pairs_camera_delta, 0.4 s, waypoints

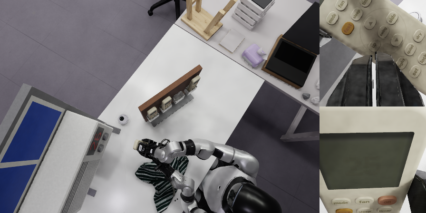R -86 185 865, -64 -6 77, 28 -95 16, 46. L -41 225 879, -72 -61 35, 59 -27 76, 0. Camera 1089, 0 -23 -97

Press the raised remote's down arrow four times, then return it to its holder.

R: position x=+21 y=-50 z=-12 rotation rx=+2.7 ry=-6.4 rz=+4.3 grip=-45 | L: position x=+0 y=+8 z=-6 rotation rx=+0.4 ry=+0.2 rz=+0.0
